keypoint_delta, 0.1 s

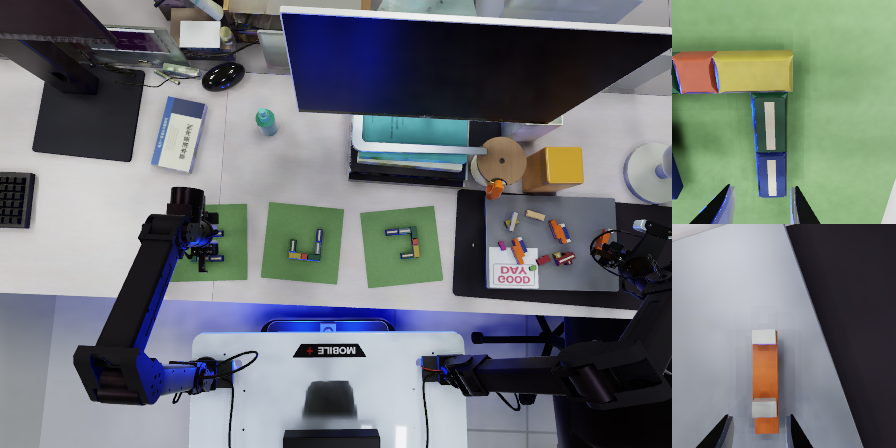R 690 891 25, 16 87 46, 94 0 -34, 26. L -274 922 60, 3 100 4, -2 -4 100, 27. Camera 958, 3 100 9, 100 -3 0

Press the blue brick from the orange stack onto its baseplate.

R500500500496500502504500499 L500497500499499508498501499
